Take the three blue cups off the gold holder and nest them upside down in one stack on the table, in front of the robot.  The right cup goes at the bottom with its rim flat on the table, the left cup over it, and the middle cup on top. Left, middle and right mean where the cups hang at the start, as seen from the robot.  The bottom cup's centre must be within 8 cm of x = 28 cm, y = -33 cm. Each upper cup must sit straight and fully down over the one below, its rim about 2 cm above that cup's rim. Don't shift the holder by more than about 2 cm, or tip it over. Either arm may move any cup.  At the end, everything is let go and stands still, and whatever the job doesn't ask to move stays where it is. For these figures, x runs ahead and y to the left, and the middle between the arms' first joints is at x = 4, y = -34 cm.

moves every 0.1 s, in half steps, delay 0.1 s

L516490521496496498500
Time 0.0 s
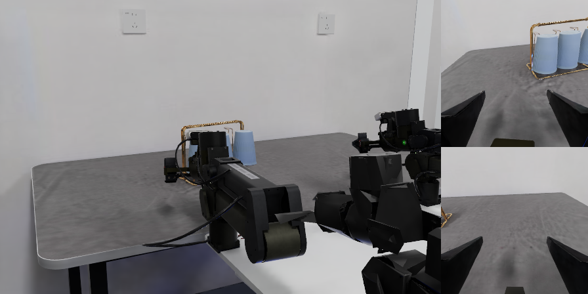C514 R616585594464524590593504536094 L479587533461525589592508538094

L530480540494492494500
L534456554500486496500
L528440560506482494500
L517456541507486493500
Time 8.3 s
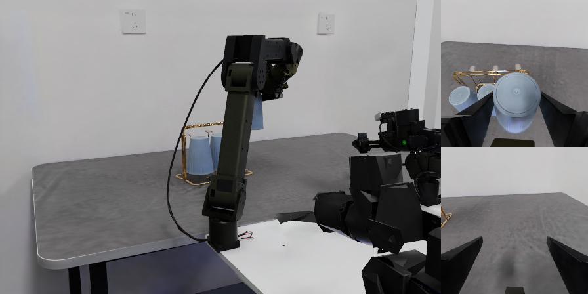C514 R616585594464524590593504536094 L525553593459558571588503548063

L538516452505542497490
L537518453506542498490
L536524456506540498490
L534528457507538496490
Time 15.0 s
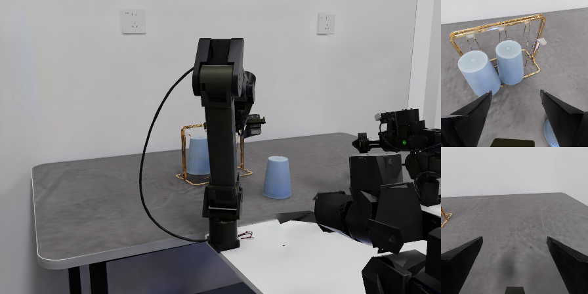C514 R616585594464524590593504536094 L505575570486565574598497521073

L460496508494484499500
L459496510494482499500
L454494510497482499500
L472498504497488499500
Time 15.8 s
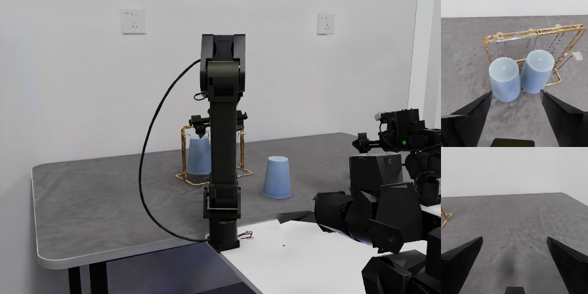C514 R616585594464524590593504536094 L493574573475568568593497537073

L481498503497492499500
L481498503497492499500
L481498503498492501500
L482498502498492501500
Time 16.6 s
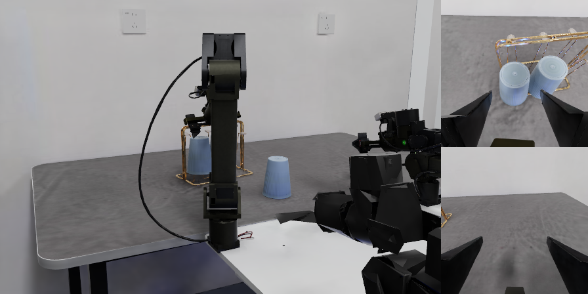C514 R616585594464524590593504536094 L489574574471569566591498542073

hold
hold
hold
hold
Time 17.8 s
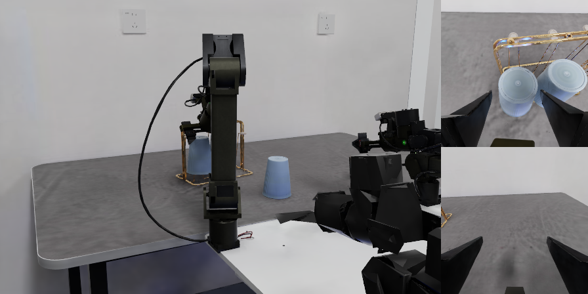C514 R616585594464524590593504536094 L485581581470570564590499543073

L496510517
L495512515
L495510515
L497508514
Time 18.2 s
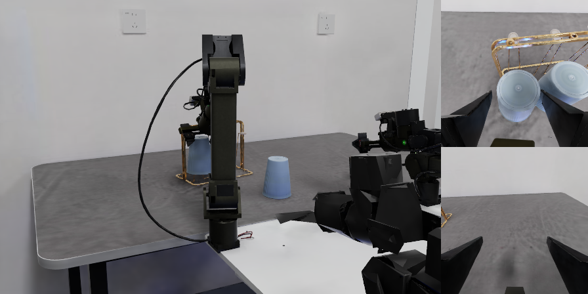C514 R616585594464524590593504536094 L484583583470570565590499543073

L497510514
L499508513
L499504510500502500477
L502500506500502500477
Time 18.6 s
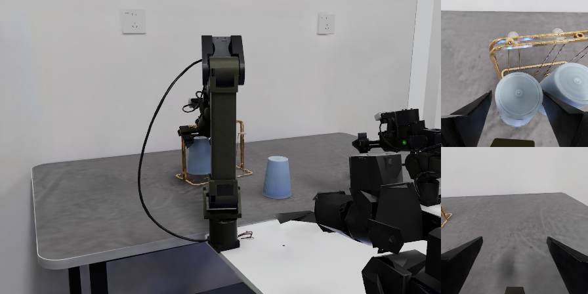C514 R616585594464524590593504536094 L484584585470570565590499543064

L501500502500502500486
L501500502500502500488
L501500502501502502488
L501500502501502502488
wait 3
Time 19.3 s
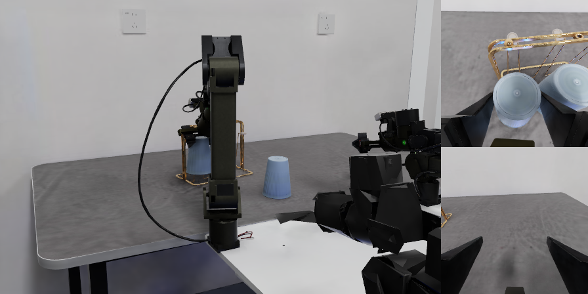C514 R616585594464524590593504536094 L484585585470570565591499543063

hold
L502456499
L502414496506500501490
L503382493508500502490
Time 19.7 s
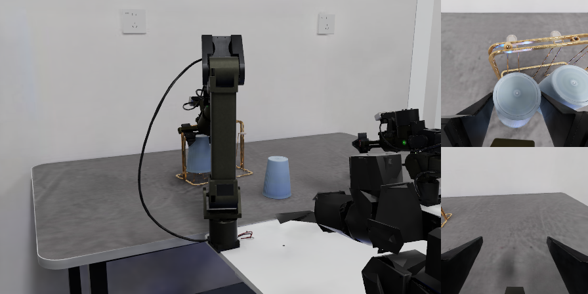C514 R616585594464524590593504536094 L484574585470568567591499542063

L502384489506500501490
L503400486501500502490
L503410486
L525434480498508501490
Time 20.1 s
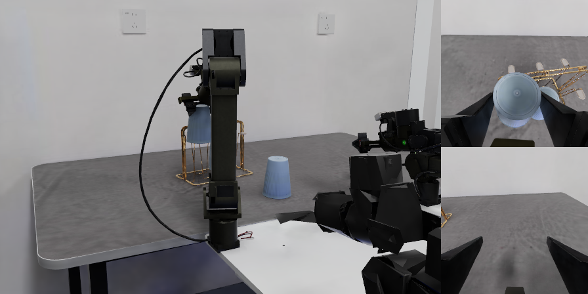C514 R616585594464524590593504536094 L485555584469565570591498542063

L547452473500516500490
L565482468498522501490
L569496471500526500490
L572510471497526499490
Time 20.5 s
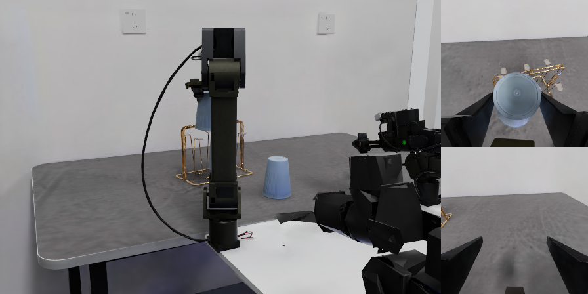C514 R616585594464524590593504536094 L495549579477564573595499531063

L573512473497526499490
L573512473499526498490
L570512472499526498490
L569514475502526499490
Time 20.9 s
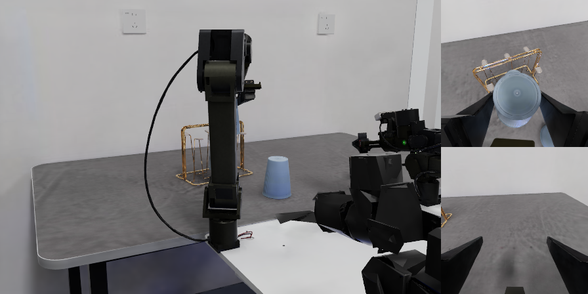C514 R616585594464524590593504536094 L510552573491565575599499513063

L571514474502526499490
L571516474502526499490
L569518475501526497490
L569518475501526497490
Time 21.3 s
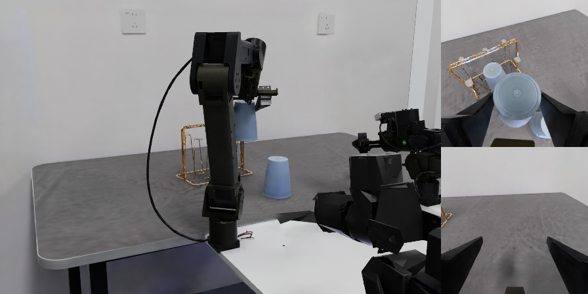C514 R616585594464524590593504536094 L521556569502565576600499498063

L569518475502526499490
L566516477502524499490
L557514481502520499490
L544510484501516497490
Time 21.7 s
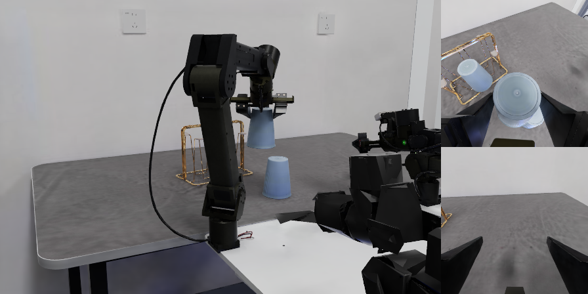C514 R616585594464524590593504536094 L534560564514565575598499483063

L525504491501510497490
L522502493501508497490
L523502492502508499490
L525504491500508500490
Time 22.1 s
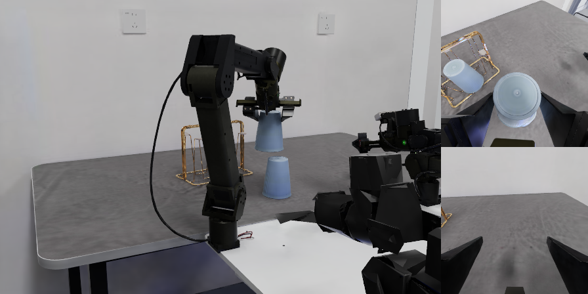C514 R616585594464524590593504536094 L538561562518565574598499478063

L519504493500506500490
L516504495500506500490
L514502496
L516502495501506497490
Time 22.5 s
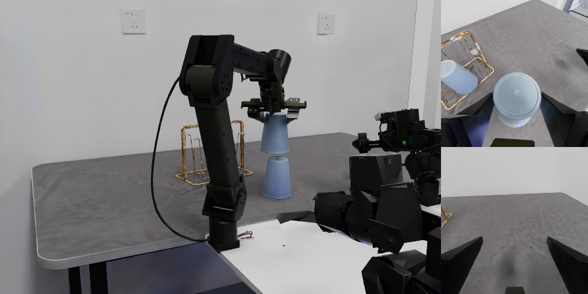C514 R616585594464524590593504536094 L541562561520565573597499474063

L513504494
L510502496
L506498498
L504498500
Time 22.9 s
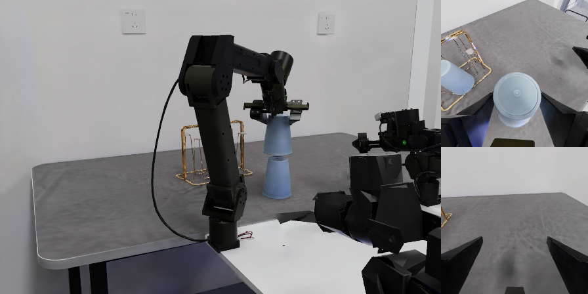C514 R616585594464524590593504536094 L543562561521565573596499473063

L504498500
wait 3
L502526499
L502556499500502500490
L502572499
L501568502
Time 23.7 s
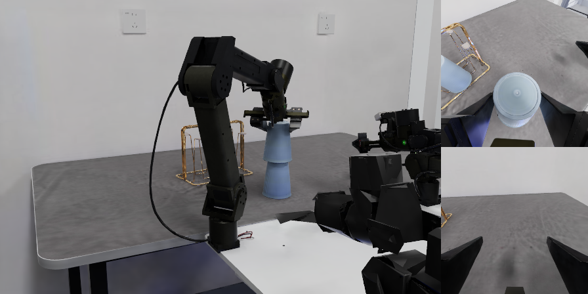C514 R616585594464524590593504536094 L543572560522566572596499472063

L500538504
L500532504
L502534506
L501544502
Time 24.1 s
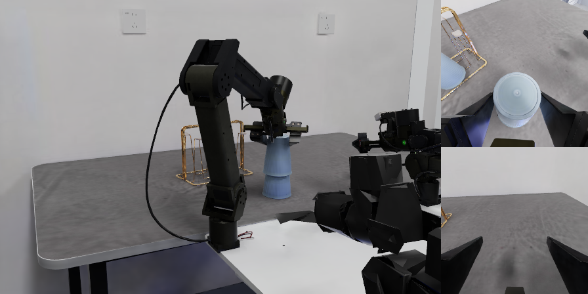C514 R616585594464524590593504536094 L543581560522565573596499472063

L501526502
L501516502
L501518502
L500522500
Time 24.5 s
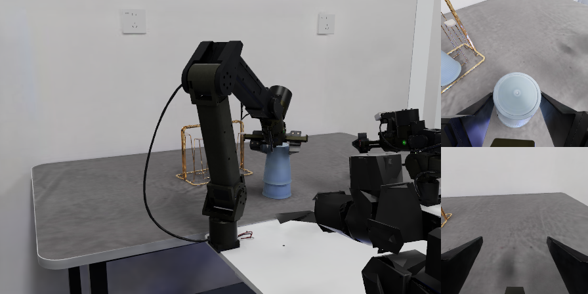C514 R616585594464524590593504536094 L543585560522565573596498472063

L501518502
L499514503
L499516503
L498516501
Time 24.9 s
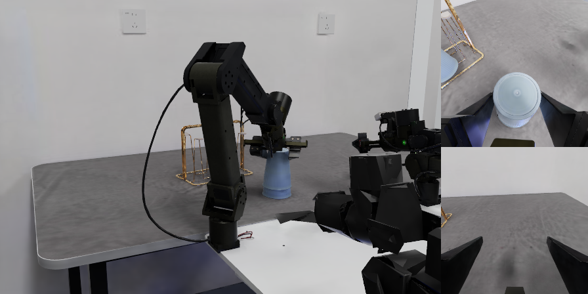C514 R616585594464524590593504536094 L543589560522565573596499472063

L500514500
L500508500500500500516
L499508498498500501516
L498508497497500502512
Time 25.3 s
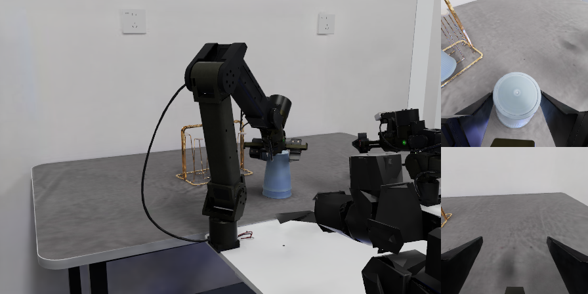C514 R616585594464524590593504536094 L543590560522564573596498472077

L498506497
L498506497
L498504497
L498504497
hold
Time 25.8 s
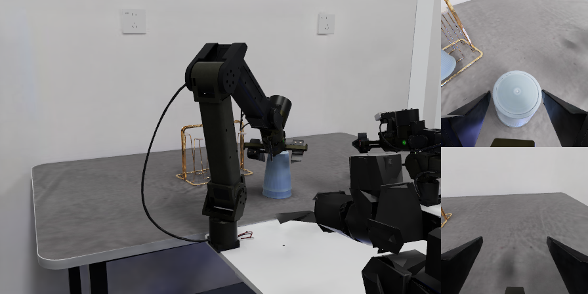C514 R616585594464524590593504536094 L543590560522565573596498472078

hold
hold
hold
hold
hold
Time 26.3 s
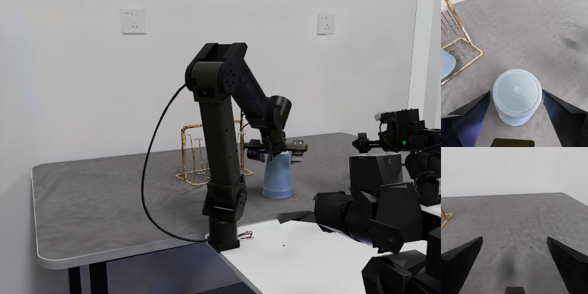C514 R616585594464524590593504536094 L543590560522565573596499472078

L499458503
L499418503
L483404511502492499500
L462424515497484499500
L442464525494474502500
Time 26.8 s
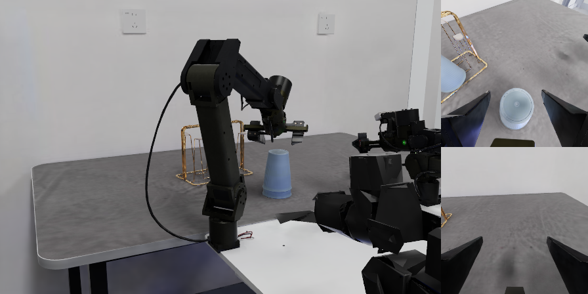C514 R616585594464524590593504536094 L540573563518564575597498478078

L438490532494470499500
L435506536494470499500
L436504538496468498500
L437500540498468497500
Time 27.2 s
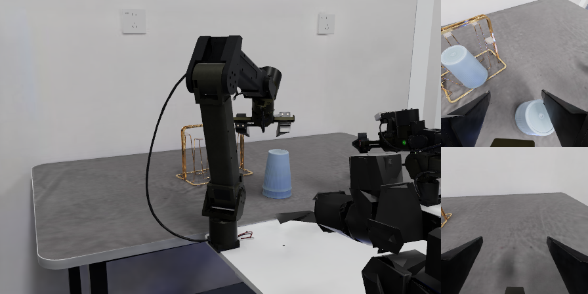C514 R616585594464524590593504536094 L528572570504566575600497497078

L436500538498468497500
L436500538498468497500
L436502538498468497500
L457502522499480498500
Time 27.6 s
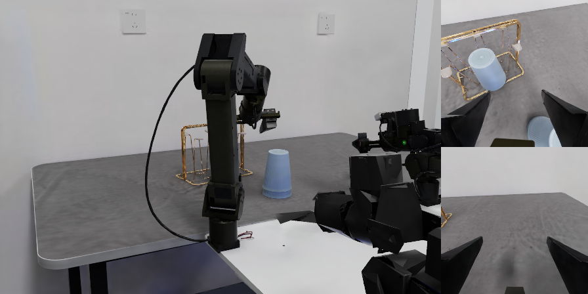C514 R616585594464524590593504536094 L518572577492567574599496514078

L462502519499482498500
L464500522499482498500
L458502524499478498500
L472504513499486498500
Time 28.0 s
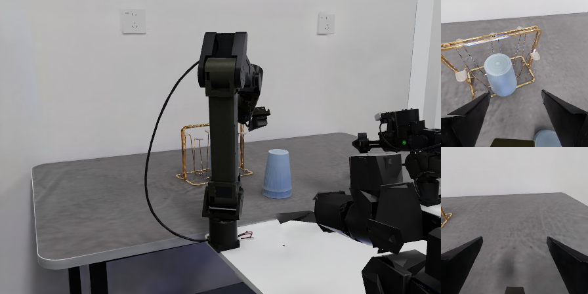C514 R616585594464524590593504536094 L511573581484567572596495526078

L478502509499488498500
L479502511499490498500
L477502512500488500500
L480502510498490501500
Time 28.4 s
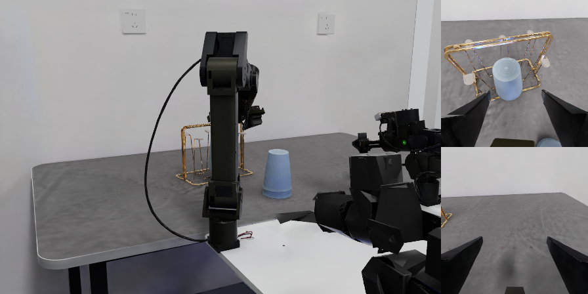C514 R616585594464524590593504536094 L508573583480567571595494531078

L482502509498490501500
L481502507499490498500
L481504507499490498500
L484502508500492500500
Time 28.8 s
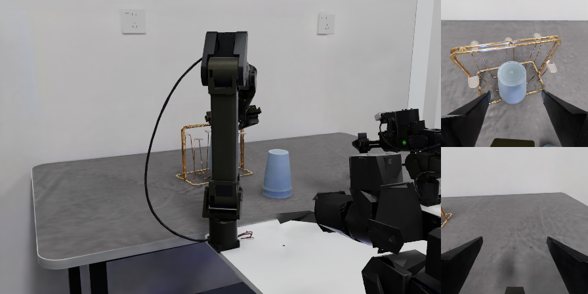C514 R616585594464524590593504536094 L505573585478568570593494535078

L489502505
L492502503
L496502500
L496502500
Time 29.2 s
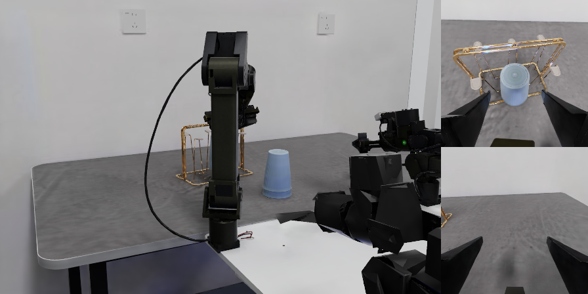C514 R616585594464524590593504536094 L504573585476568570593494537078

L496502500
L496502500
L496502500
L496502500
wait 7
L495516515
L493532530
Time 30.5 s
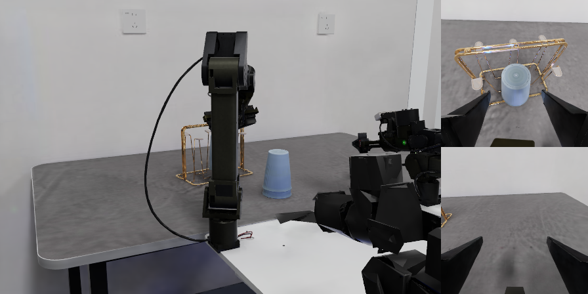C514 R616585594464524590593504536094 L503574586476567570592494538078

L492540536
L494532532
L497522528
L500512519
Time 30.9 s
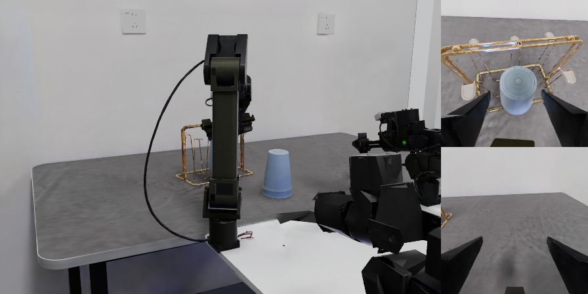C514 R616585594464524590593504536094 L501581592475568569592495539078

L501508516
L501506516
L501508516
L501508516
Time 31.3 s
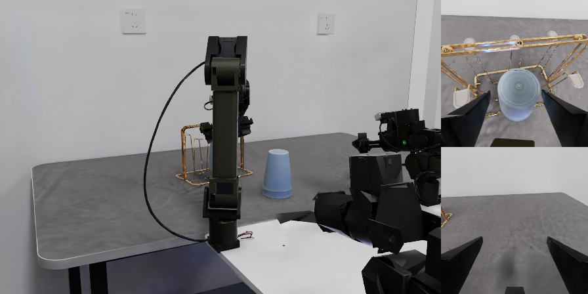C514 R616585594464524590593504536094 L500583594475568569592495539078

L501506516
L500506514
L501506513
L502502511501504497472
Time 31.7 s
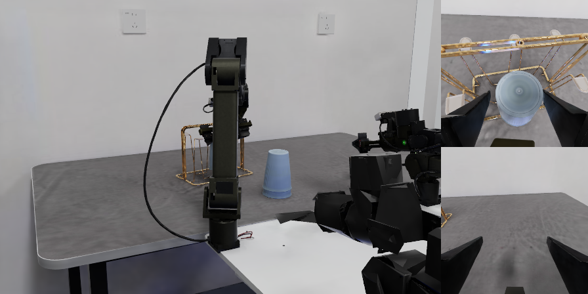C514 R616585594464524590593504536094 L500585596475568569592495539078

L504498507501504497472
L505496504500504500483
L504496502500502500487
L504496502500502500487
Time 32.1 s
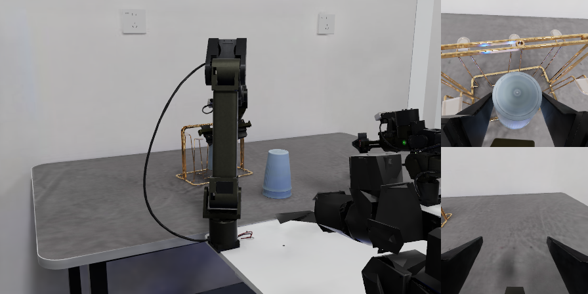C514 R616585594464524590593504536094 L500585596476568569592494538064

L504498502500502500487
L504496502
L504496502
L504496502
L504496502
L504496502
L504498502
L506500501
L503500501
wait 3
L505454497501502502490
L508410495503500505490
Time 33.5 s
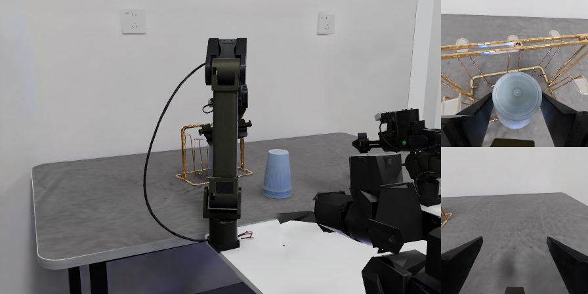C514 R616585594464524590593504536094 L500584596476569569592494538064

L511376491504500507490
L508376486504498510490
L506396480499500510490
L507408481498500508490
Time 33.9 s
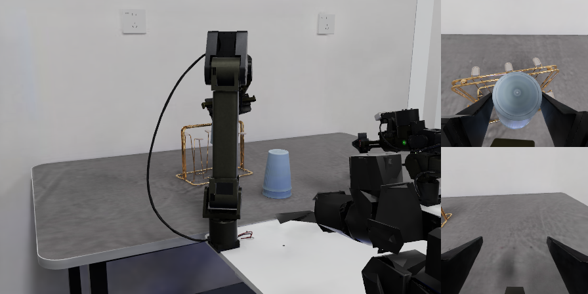C514 R616585594464524590593504536094 L503557596474564572593496536064

L525436468499510506490
L542460454499518506490
L534484464498516504490
L540500465498520501490
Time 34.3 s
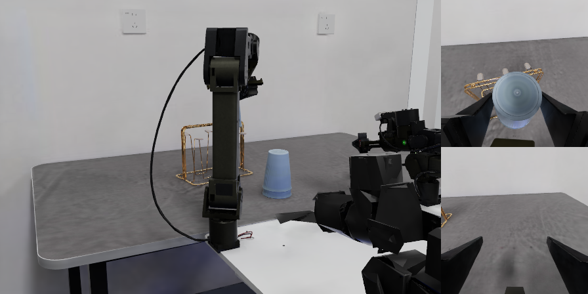C514 R616585594464524590593504536094 L509549590479563575596498529064

L547510458498524501490
L563508451500530500490
L563504453502530499490
L563508453502530499490
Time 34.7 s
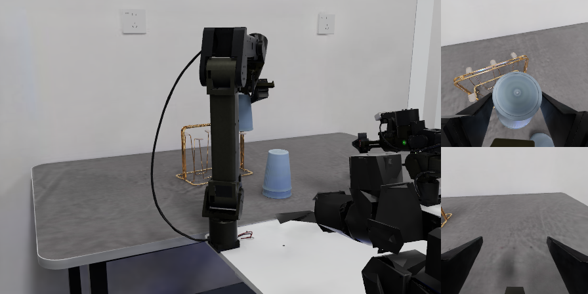C514 R616585594464524590593504536094 L520552580492564576599499511064

L563512453502530499490
L563512453502530499490
L563512453502530499490
L558510456502528499490
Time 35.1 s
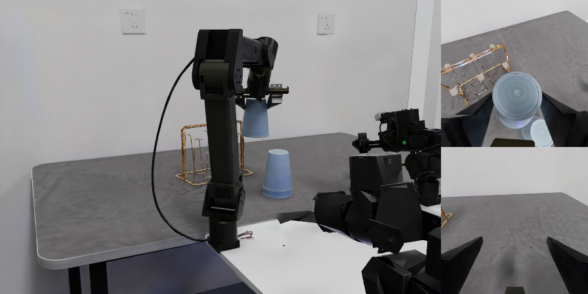C514 R616585594464524590593504536094 L530554572505565576600499494064

L549508462502524499490
L538506471502518499490
L524504482502510499490
L519502485503510498490
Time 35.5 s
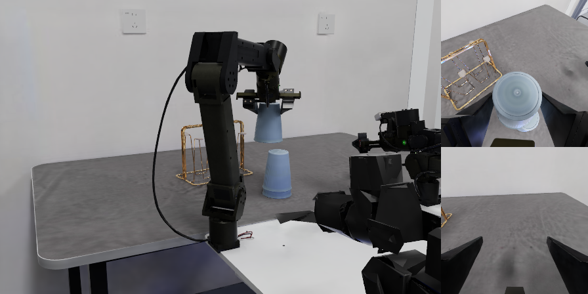C514 R616585594464524590593504536094 L537556566515565575598499481064

L519502485503510498490
L521500484502510499490
L519500488502508499490
L514502489502506499490
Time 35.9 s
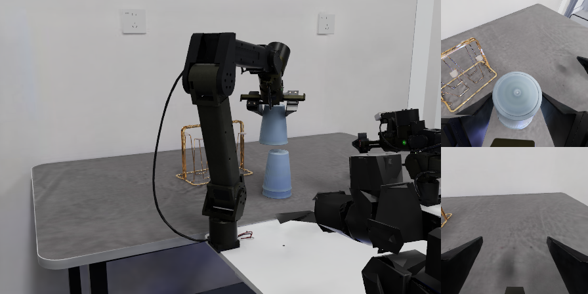C514 R616585594464524590593504536094 L541557563519564574597499476064

L514502489502506499490
L514500489502508499490
L515500490502508499490
L510498494
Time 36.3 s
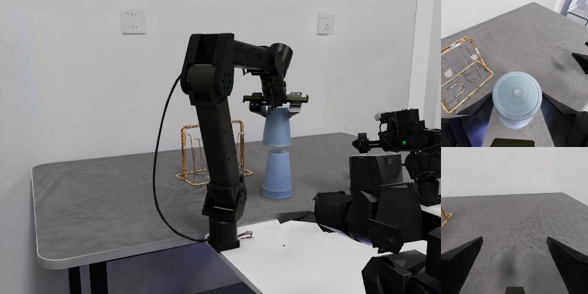C514 R616585594464524590593504536094 L542558562521564573596499473064

L505498497
hold
hold
hold
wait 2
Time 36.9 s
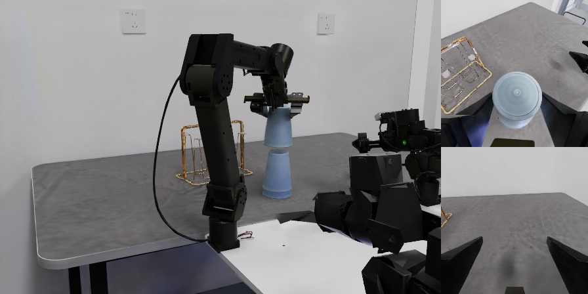C514 R616585594464524590593504536094 L543558561522564574596499472064

hold
hold
hold
L502528499
L502558499
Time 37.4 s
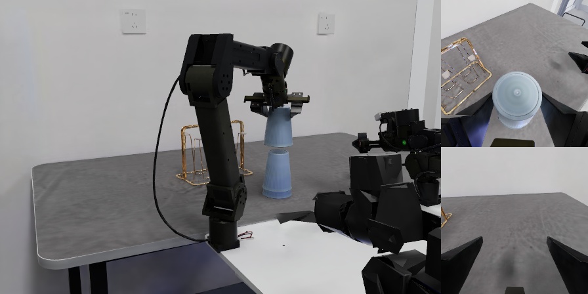C514 R616585594464524590593504536094 L543559561523563574596499472064

L502574499
L502568503
L503536505
L503532505
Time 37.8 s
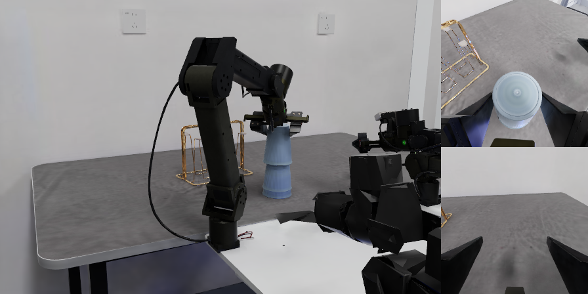C514 R616585594464524590593504536094 L543573561522564573596499472064

L500536504
L501544502
L499524503
L500518504
